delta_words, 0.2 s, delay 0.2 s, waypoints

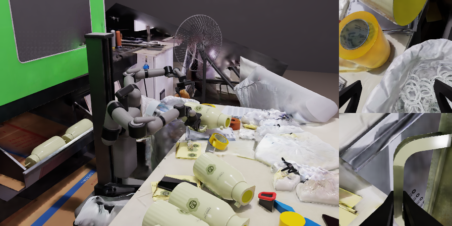R 162 761 1808, 31 86 40, 52 -51 69, 11. L 122 657 2162, 24 71 -66, -97 25 -8, 90. Base. Camera 830, 0 34 94, 100 0 0

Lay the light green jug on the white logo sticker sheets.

R right 1 down 20 near 1 tipaway 0 close 11 L right 0 tipaway 0 close 1 B500500500
